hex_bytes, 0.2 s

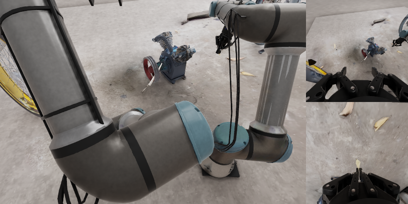R 411 580 982, -26 96 -13, 47 0 -88, 5. L -155 169 602, -1 86 51, 100 3 -3, 88. Camera 754, -2 73 68, 100 3 0

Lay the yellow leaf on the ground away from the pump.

8F9846A53800800800FFF800800800800800800000
